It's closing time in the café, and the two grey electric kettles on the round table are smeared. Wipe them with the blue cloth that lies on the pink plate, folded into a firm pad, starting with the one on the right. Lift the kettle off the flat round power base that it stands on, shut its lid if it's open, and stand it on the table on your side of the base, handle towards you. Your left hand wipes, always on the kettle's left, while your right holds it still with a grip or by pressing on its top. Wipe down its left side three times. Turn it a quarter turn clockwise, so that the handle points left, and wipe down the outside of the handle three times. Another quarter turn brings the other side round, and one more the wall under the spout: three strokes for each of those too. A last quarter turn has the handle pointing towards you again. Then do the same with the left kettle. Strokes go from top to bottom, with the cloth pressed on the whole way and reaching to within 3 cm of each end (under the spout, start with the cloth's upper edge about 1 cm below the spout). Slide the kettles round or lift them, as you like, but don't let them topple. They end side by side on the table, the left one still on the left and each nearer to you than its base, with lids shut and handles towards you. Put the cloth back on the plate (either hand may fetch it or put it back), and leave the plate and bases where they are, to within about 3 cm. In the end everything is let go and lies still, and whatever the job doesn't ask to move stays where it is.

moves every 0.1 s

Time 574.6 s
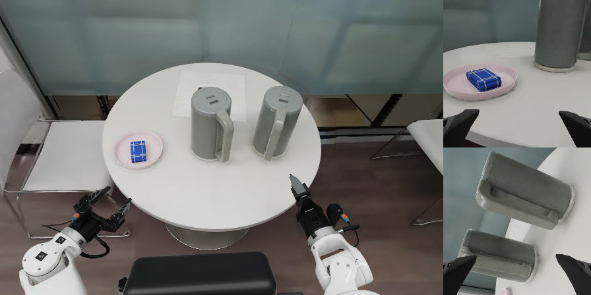C552 R565671355477518596537592492074e562661216 L437699360544519588590499456073e458669242

L500500504501501508500
L501500508502502515500
L502498517505504529500
L503499523506505541500
L505497526506508545500
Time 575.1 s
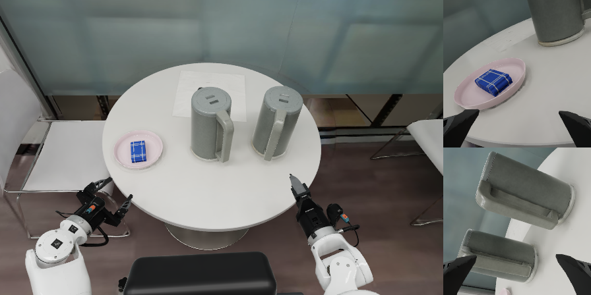C552 R565671355477518596537592492074e562661216 L437700367536533587577543452073e455669243

L506496526505509545500
L504496527504511545500
L506495527502514544500
L504496528501516544500
L504495528500517544500
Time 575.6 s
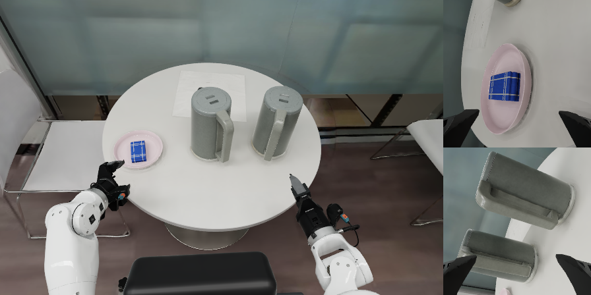C552 R565671355477518596537592492074e562661216 L439700380520553582510582444073e445668249

L504497528498518543500
L504497528496520542500
L503497528494522542500
L501496528493523541500
L501495529492524540500
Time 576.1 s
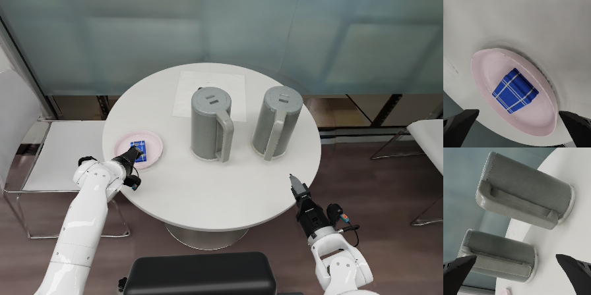C552 R565671355477518596537592492074e562661216 L441700393503570571433555449073e431662266

L500495529490524539500
L500495528490524535500
L500494527490523532500
L499495519493516523500
L500494514496509514500
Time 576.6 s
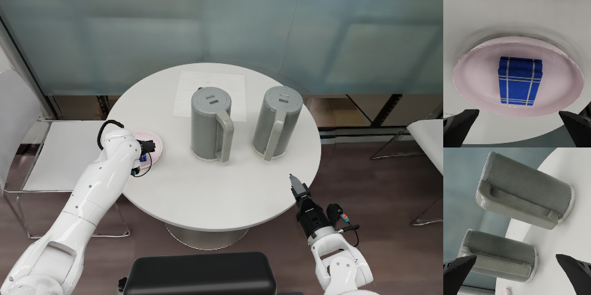C552 R565671355477518596537592492074e562661216 L441699403487578561403503476073e427651286

L500498506498504506500
L501499503e495493505
Le495496502
L497500500
L497500500
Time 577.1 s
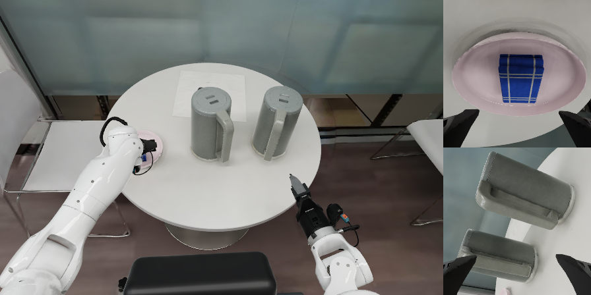C552 R565671355477518596537592492074e562661216 L442699405487579560402500478073e426648289

L498500500
hold
hold
L499507503
L498515506
L499524509
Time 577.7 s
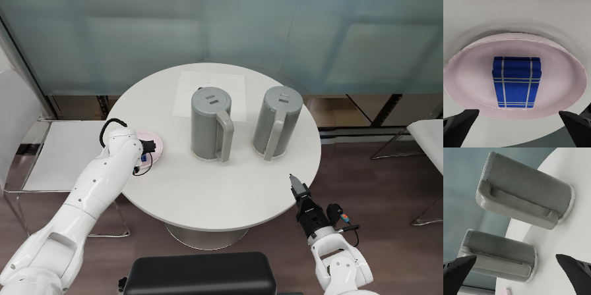C552 R565671355477518596537592492074e562661216 L440703406486578560403500477073e427648290

L500527511
L500525510
L500521509
L501514506
L502509504
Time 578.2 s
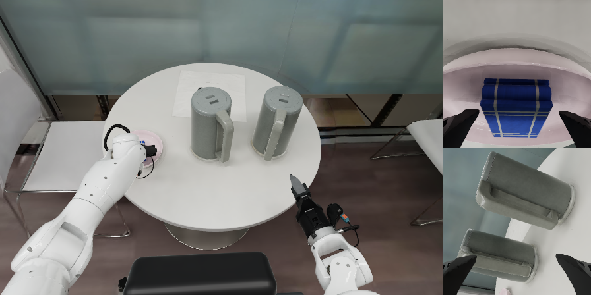C552 R565671355477518596537592492074e562661216 L439714410486579560403500477073e431646294

L503503502500501500460
L503501501500501500460
L502500501500501500460
L502499501500500500460
L502499500500500500460
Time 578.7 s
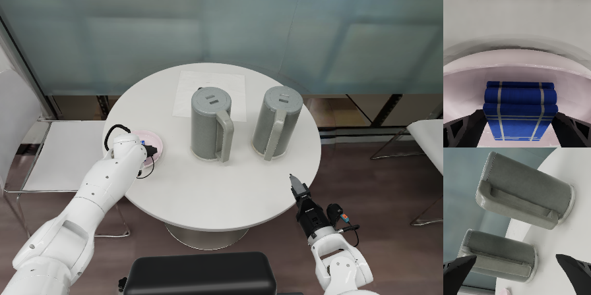C552 R565671355477518596537592492074e562661216 L439714411486579560402500478051e431645295

L502500500500500500460
hold
hold
hold
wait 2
R500499503500499492492 L500492500
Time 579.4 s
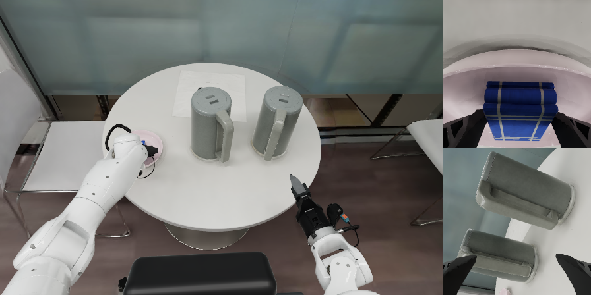C552 R565671355478519596539592491072e563660217 L440714411486579560402499478051e431645295

R499497506501497484492 L500484500
R497492512502494469495 L501468501
R496490517502492457500 L499458501
R494486520502489452500 L507450499501499495490
R493486520502488452500 L515449496501497491490
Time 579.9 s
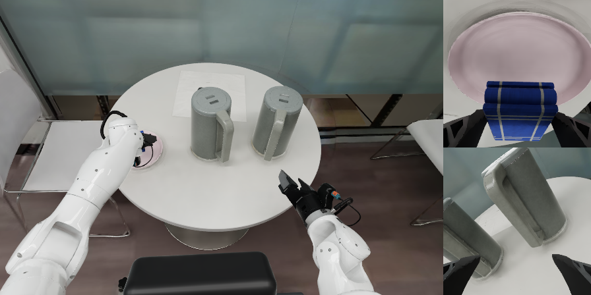C552 R565669362483531593588548500067e580659224 L442696410488580559403503476051e430646294

R494487520501487452500 L535462488500492480490
R493487519500485452500 L554477481498489471490e510512492
R495485520500483452500 L563486476496488468490e514514491
R495486521499483452500 L559485476494488470490
R496487521498482453500 L561484476492488469490
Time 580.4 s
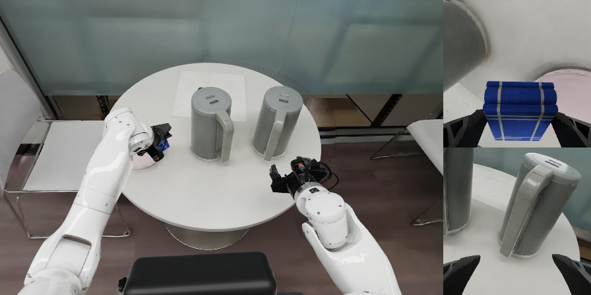C552 R563665371491546588590466527067e606647246 L467685399516583553423545454051e437651290

R497486521497480454500 L562484476491488469490
R499485522496479455500e537435563 L562484476489488470490
R500484523496478455500e523438559 L562484475488488471490
R503482523496477455500 L562483476486489471490e521505496
R502482524495476455500 L562484475484490472490e517504496
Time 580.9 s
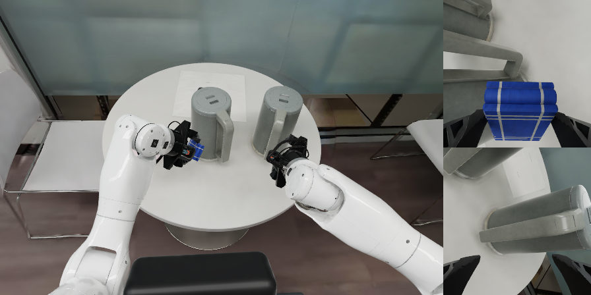C552 R560662379497559580528423558067e618623274 L498677387549577542467561428051e452656287

R503481525494473453500 L558485475482490475490
R503480526493471452500e491470540 L561483475481491474490
R503479527492471453500e487477537 L558483477481492476490e521501497
R501480526492472458500 L553486478481493478490e514500497
R498483523490471463500 L536492485487496486490
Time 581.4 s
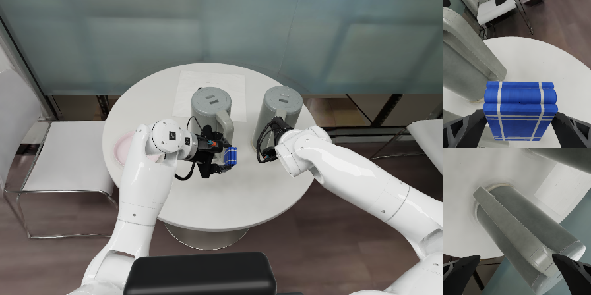C552 R560656389508571570439448559067e614611291 L525670376572563528501539408051e461657286

R498486521489471464500 L523495490492498491490
R499486521490472467500 L511497496496499496490e492500502
R497487519490474470500 L504499499e483500504
R499490514493483479500 L497502501
R498492510496489488500 L498501501
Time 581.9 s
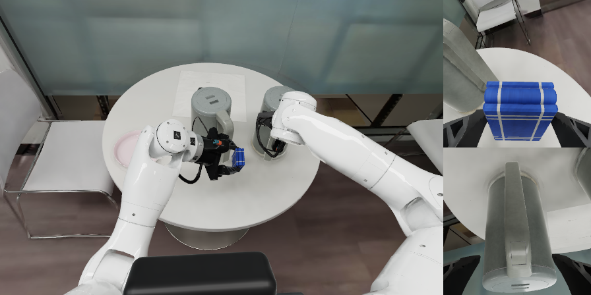C552 R559651397516577562404497528067e607605301 L529669374575561525505534406051e459657286

R500497505498495494500
R500498503 Le491499502
Le491500502
L498501500
hold
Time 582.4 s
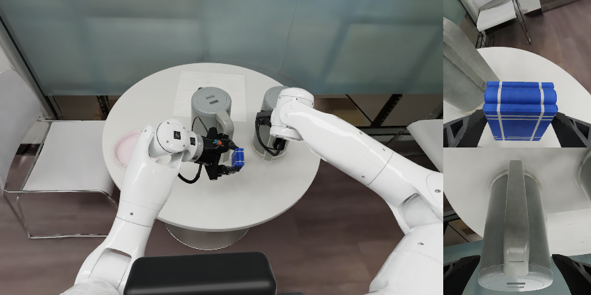C552 R559651398516577562403500526067e606604302 L529669374575561526504534406051e458657286

hold
hold
hold
hold
hold
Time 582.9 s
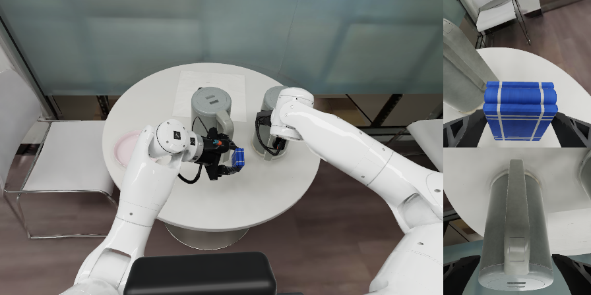C552 R559651398517577562403500526067e606604302 L529669374575561526505534406051e457657286

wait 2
R502511506503500500500
R503521513505500499500
R505534516504500498500
R504537520505499498500
R505536520504499499481
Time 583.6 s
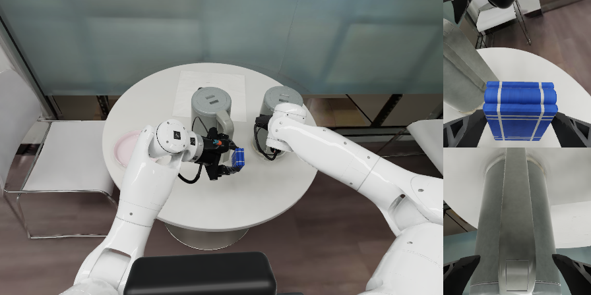C552 R561661407518569570403500525063e604609304 L529669374575561526505534406051e457657286

R505533519502500499481
R505526517501500499489
R503523514501500499500
R503516510
R500512505
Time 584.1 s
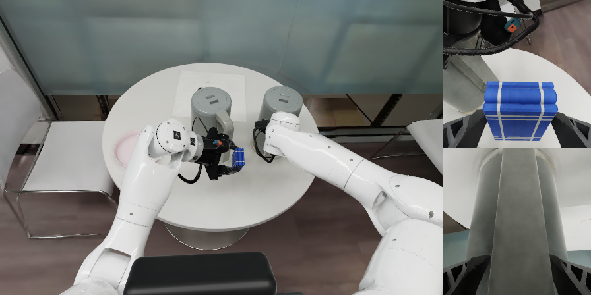C552 R563672414519567572403500526048e599613306 L529669374575561526505534406051e457657286

R500505502500500500460
R501503501500500500460
R501502500500500500465
R501501500500500500471
R500501500500500500471
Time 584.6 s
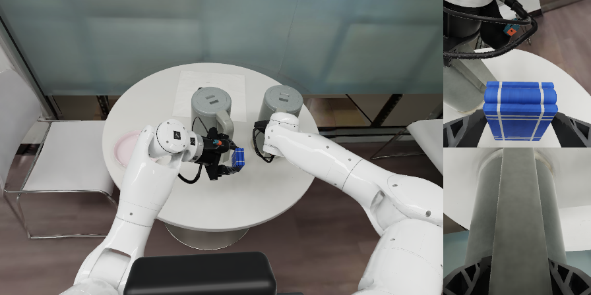C552 R563672415519567572403500526030e599613307 L529669374575561526505534406051e457657287

R500501500500500500471
R501501500
R501501500
R500501499
hold
R500497499
R500492499
R500482500
R500471501502500500490 Le485498503
R499466493504499500490 Le482497504
R498465485504498501490 L497503500
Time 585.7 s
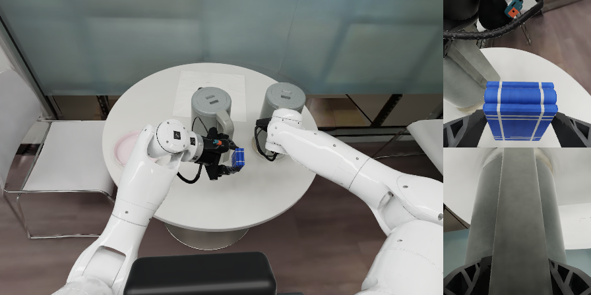C552 R563666411519567571403502525030e602611304 L529669374575561526504534406051e453656288

R497476469503498501490
R498484458503497501490
R497492452502496501490 Le484496504
R498496451501496500490 Le482496505
R499498452502496500490 L497502501
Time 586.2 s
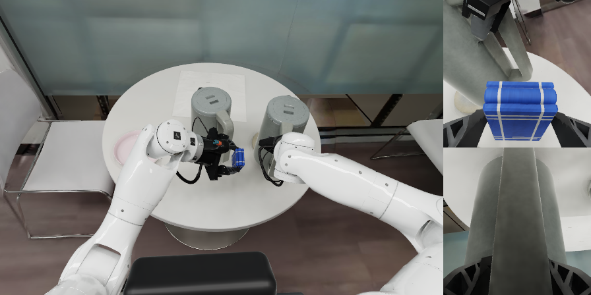C552 R562664388514567573402500519030e614609292 L529669374575561526504534406051e450656288

R499499453502496500490
R499502452502497500490e517502468
R498504452502497500490e515502468
R497507456501497500490 Le487496504
R498509460501497500490 Le486496504
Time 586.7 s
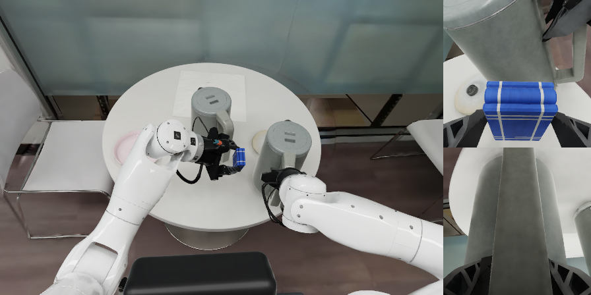C552 R561669364510567574401500514030e621609278 L529668374575561526505534406051e449655289

R499512475 L503502501
R499515488500499500490 L511501501
R498512498 L521500501
R498509502 L527500501
R498504504 L523499500
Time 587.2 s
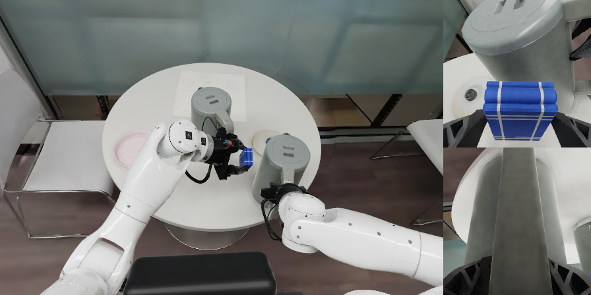C552 R561676359510567574401501513031e622610275 L536669374575561526504534406051e451654291

R499504502 L516499499
R499503500 L507500500
R499502499 L503500500
R499502499
R499502499
R499502499
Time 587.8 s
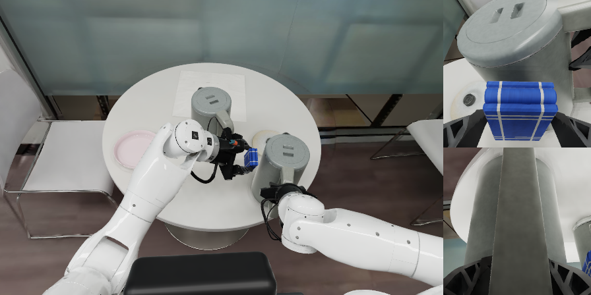C552 R561676360510566574401500513030e622610276 L539669374575561526504534406051e453653292

R499502499
R499502499
R499502499
R499502499
R499502499
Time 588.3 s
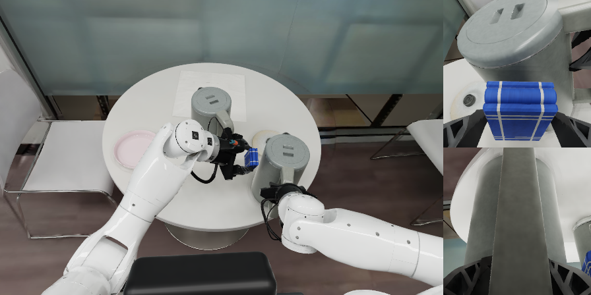C552 R561676360510566574401500513030e622610276 L539669374575561526505534406051e453653292

R499502499
R499502499 L508500500
R499502499 L517500501
R499502499 L517499500
R499502499 L511499500
R499502499 L506503501
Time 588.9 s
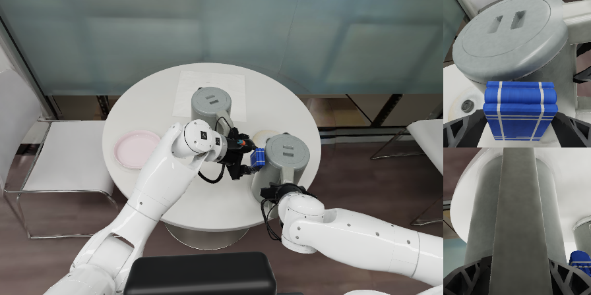C552 R561676360510566574401500513030e622610276 L544669375575561526505534406051e456652293

R499502499 L505507500
R499502499 L505518500500500499490
R499502499 L505528499
R499502499 L505536497499500498490
R499502499 L507537496
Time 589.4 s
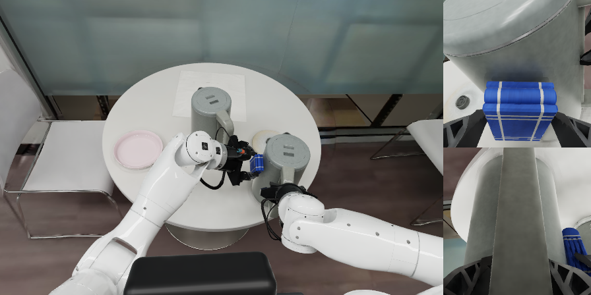C552 R561676360510566574401501513031e622610276 L545680377576559527506535407051e457654290

R498502499 L506525495
R498502499 L505524494499501498490
R498502498 L504529496500501497490
R497502498 L502525494
R497502498 L501522495
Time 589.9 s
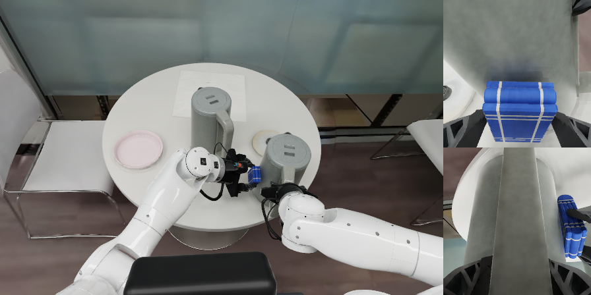C552 R562676360510566574401501513031e622610276 L546693375577558527507534406051e458656287

R497502498 L503525499
R497502498 L503526498499501499490
R496502498 L505519497
R496502498 L497499498
R496502498 L489483497
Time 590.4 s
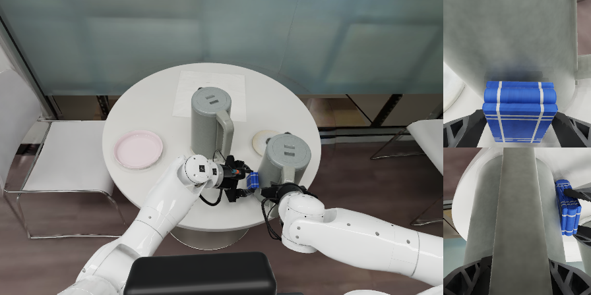C552 R562676360510566574401501513030e622610276 L545700375578558525506533406051e458656287

R497502498 L488461499501500501490
R497502498 L493448500
R497502498 L504437501502500502490
R497502498 L506437502
R497502498 L510451502502501501490
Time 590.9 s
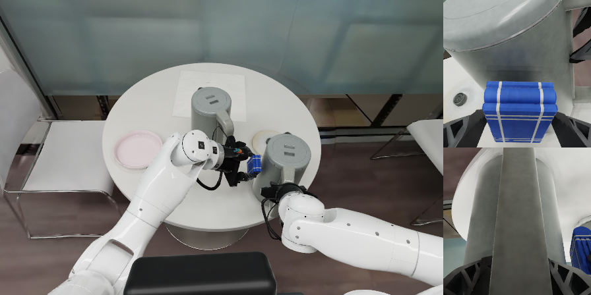C552 R562676360510566574401501513030e622610276 L544675375575560526506533406051e455654290

R497502498 L513467502
R497502498 L510488500
R497502498 L506501499
R497502498 L504518499
R497502498 L504529498
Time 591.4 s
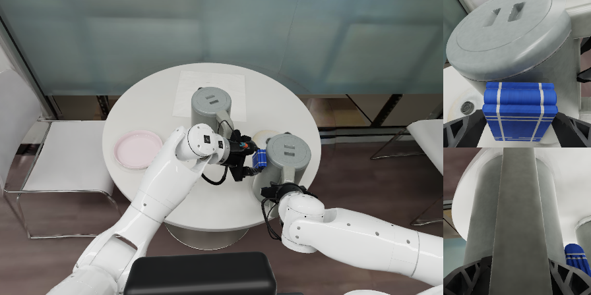C552 R562676360511566574401501513031e622610276 L546673376575560527506535407051e457653292

R497502498 L502536496499501499490
R496502498 L502538496e507509488
R496502498 L501525496e506506491
R496502498 L501523497499500498490
R496502498 L501528499500500497490
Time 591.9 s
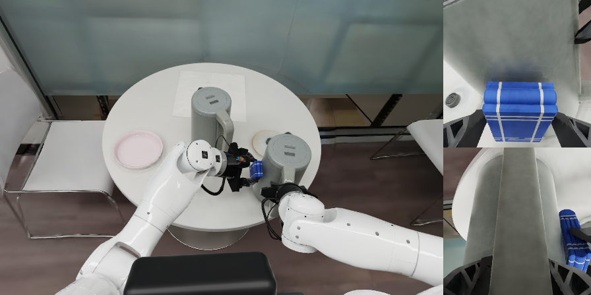C552 R562676360511566574401501513031e622610276 L546688376577558527505535407051e459656288

R496502497 L501525497
R496502497 L503523497
R496502498 L505524500500500498490
R496502498 L504525498
R496502497 L503519496
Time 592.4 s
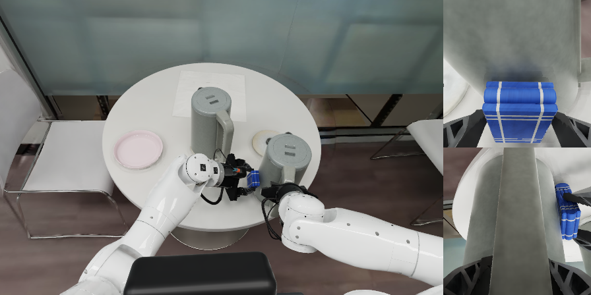C552 R562676360511566574401501514031e622610276 L546700376577557526507534406051e460657287

R496502497 L495499497
R496502497 L486484496
R496502497 L488461499501500501490
R496502497 L495448500501500502490
R496502497 L505437501502501502490
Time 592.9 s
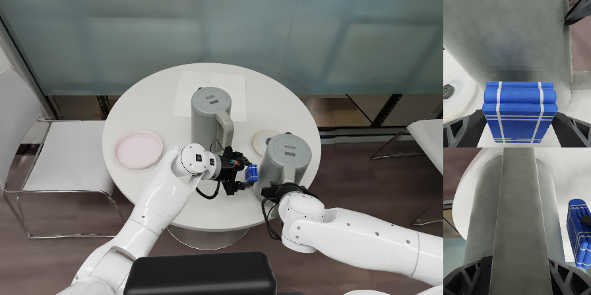C552 R562676360511566574401501514031e622610276 L543686374576559525506533406051e457657287

R496502497 L506437503502500502490
R496502497 L510451502502501502490
R496502497 L513466501
R496502497 L510488500
R496502497 L507501500
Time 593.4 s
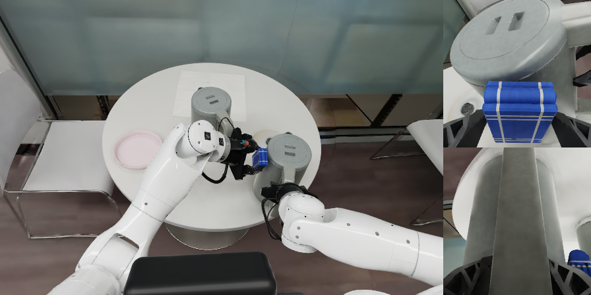C552 R562676360511566574401501514031e622610276 L546670375575561526505534406051e458653292

R496502497 L505519499500500499490
R496502497 L505528498
R496502497 L504536496498500498490
R496502498 L505537496
R496502498 L504525495
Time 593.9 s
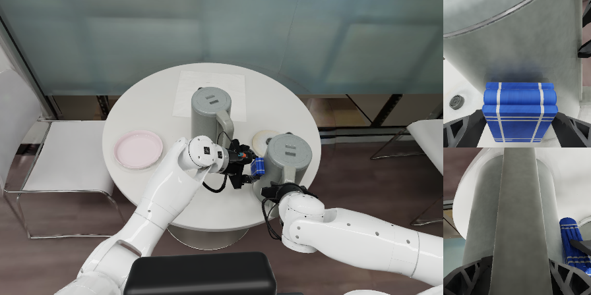C552 R562676360511566574401501514031e622610276 L547684376576559527506534406051e459655289

R495502497 L504524495499501498490
R495502497 L503529498
R495502497 L502525495
R495502497 L503522496
R495502497 L504524499501500498490
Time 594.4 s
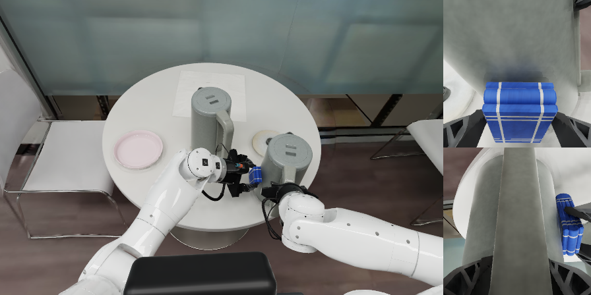C552 R562676360511566574401501514031e622610276 L547695376577558527506535407051e459656287

R495502497 L504525497
R495502497 L503520495
R495502497 L489493496
R495502497 L476472495499501500490
R495502497 L480476501
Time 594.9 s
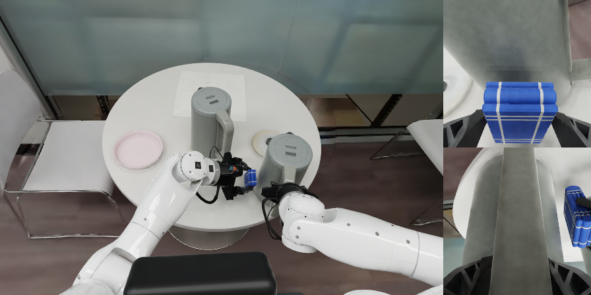C552 R562676360511566575401501514031e622610276 L542695375578558526506534406051e457658285

R495502497 L494492502e500502497
R495502497 L503500499e505501497
R495502497 L505499499
R495502497 L500500500
R495502497 L500500500
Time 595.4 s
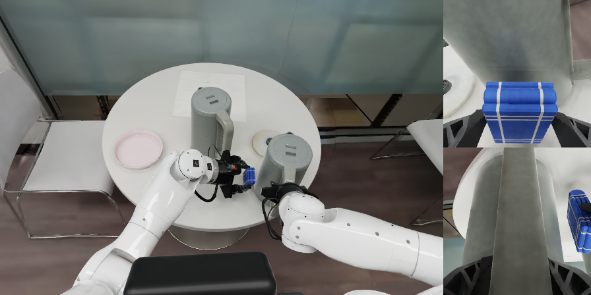C552 R562676360511566575401501514031e622610276 L542694375578557526506534406051e457658285

R495502497
R495502497
R495502497
R495502497
R495502497
R495502497
R495502497
R495502497
R495502497
R495502497
R495502497499498501529 L496494499
R495502497499498501529 L492489499
R497493495495499501525 L483477500500500502490
R498484494491500501506 L477469499
R499463495487500502500 L474462501501499502490
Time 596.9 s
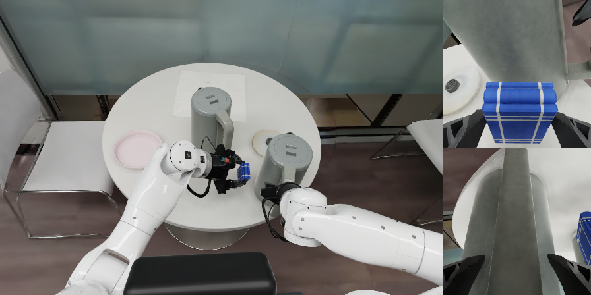C552 R561674356509575565401501512058e622608275 L535685374576560525505533406051e453658285

R498451491482500503500 L473463501501499503490
R499442495482497502500 L475464500
R499445496482494501500 L476466500502500502490
R501463503486477493500 L482477501
R501480508489459488500 L489484501
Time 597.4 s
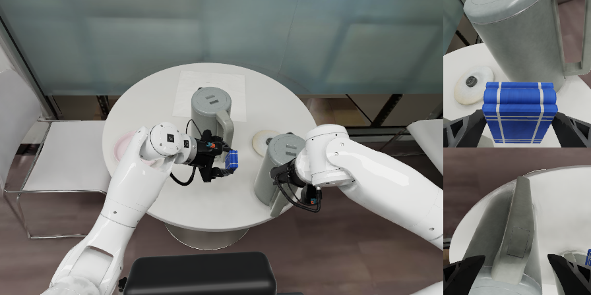C552 R560655352503593537402509484058e621600279 L524671373574562526504534406051e446656287

R507492505489460484500 L495493500e486494505
R502494505493475492500 L498496500e486494505
R509491505491464487500e460358502 L498501500
R520488505489450483500e453363500 L500500500
R538486502486438477500e442366498
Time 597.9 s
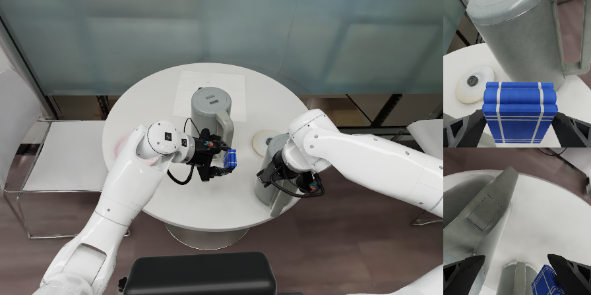C552 R547656355490595531418510443058e615582286 L523670373574562526504534406051e442654288

R554487497484427474500e437376494 Le493495504
R565488490482416470500e433389496 Le491495504
R575490481480404466500e433404499 L498500501
R584491473478394462500e435423504
R589494468480387460500e445444508
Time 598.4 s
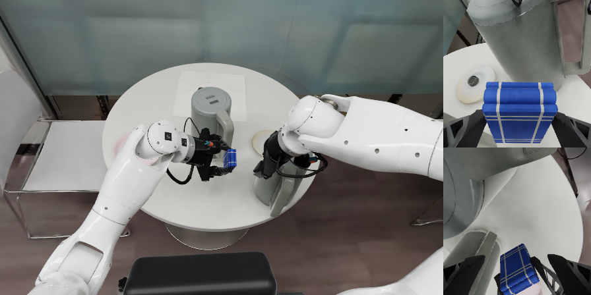C552 R539654362474593526465516408058e603561290 L523669373574562526504534406051e440653289

R592497465483382460500e456465513
R589501467487384463500e470486516
R577504473490392471500e482502520 Le493496503
R560506482492405480500e491512521 Le492495503
R545507490493416487500e497519522 L498501500
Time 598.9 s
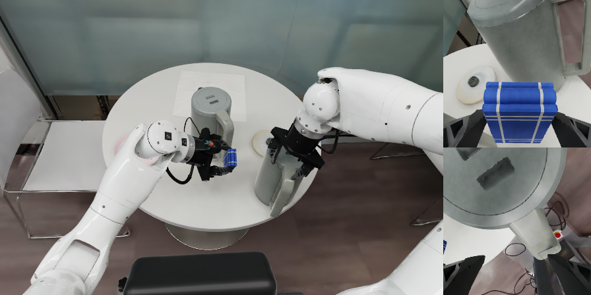C552 R556654355489599494580506441058e594556295 L524669373574562526504535406051e438653290

R529505496494439493500e500519517
R515504500496462497500e503517512
R503502502499487500500
hold
hold
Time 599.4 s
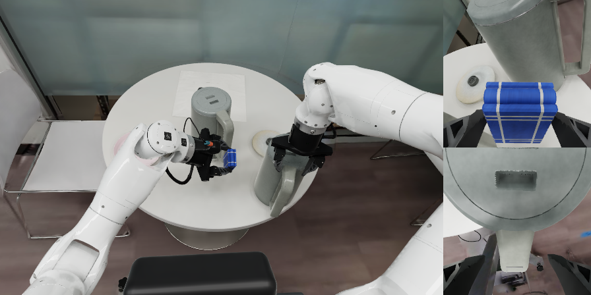C552 R562655354498599486598500483058e594561299 L523669373574562526504534406051e438652290

hold
hold
R500508500497500500493
R500517499495501501493
R500525498494501501500
R499527498493501501500e500523515
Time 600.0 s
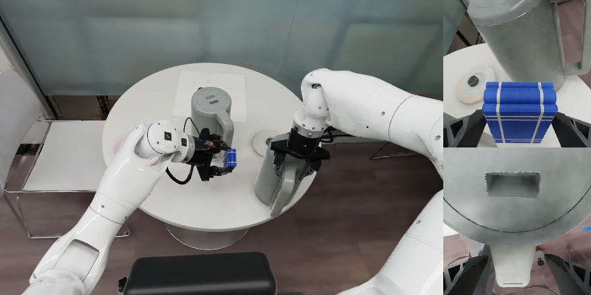C552 R562662354497598480598500482052e593565303 L523669373574562526504534406051e438652290

R499520498495501501500e501521512
R497514498496501502500
R498506499498500501460
R498502500500500500460
R499500500500500500462
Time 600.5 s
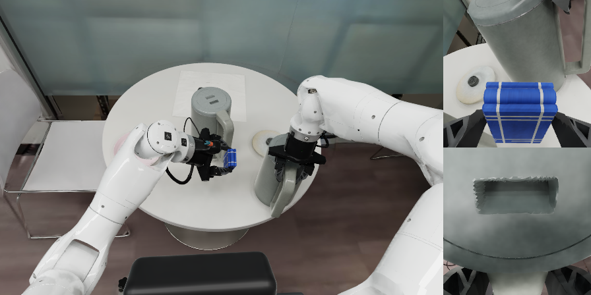C552 R562667354495597476598500481035e593570306 L523669373574562526504534406051e438652290

R500500500500500500467
R500500500500500500467
R499500500500500500467
R497498501500503500490
R494496501500506500490
R488496503500512500490e501502500
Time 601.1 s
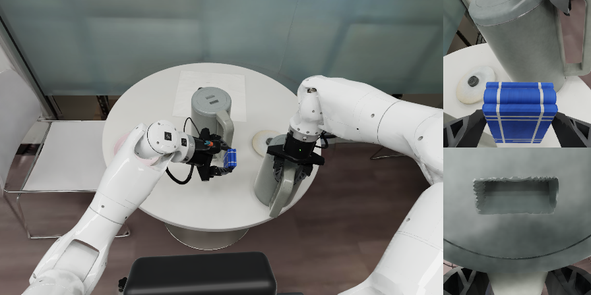C552 R560666354494597476597500474035e592570306 L523669373574562526504534406051e438652290

R483496505501518500490e501503501
R477498509501525501490
R475498511500528500490
R475498514500529500490
R477499516500530500490
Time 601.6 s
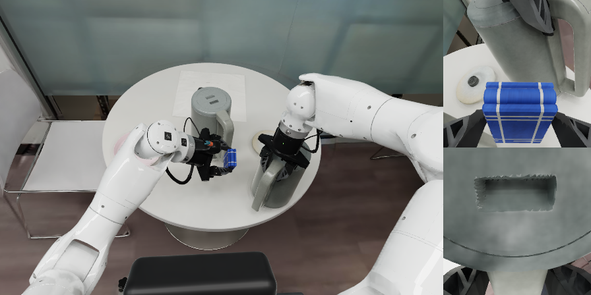C552 R548666359484597482573500432035e590570308 L523669373574562526504534406051e438652290

R479499519500530501490
R480499521500530500490
R482499523500530500490
R484498523500530501490
R488499522501527501490
